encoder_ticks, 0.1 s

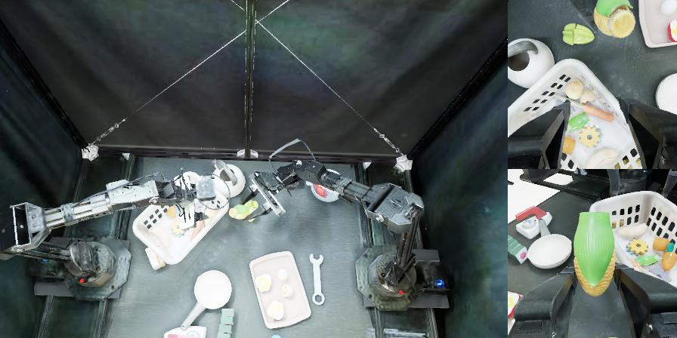R joints -42 18 14 82 69 -116, 144 7 183, -55 78 -31, 82 57 -4, 32. L joints 23 -16 23 -4 51 12, 143 121 221, 15 -50 -85, -98 -22 -5, 48. Camera -236 -7 1249, 44 -1 -90, 3 -100 3
1568,2257,2202,2982,2836,726,32,2311,1867,2314,2007,2631,2187,48

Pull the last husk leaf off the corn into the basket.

1568,2257,2202,2982,2836,726,9,2219,1900,2229,2128,2624,1942,48
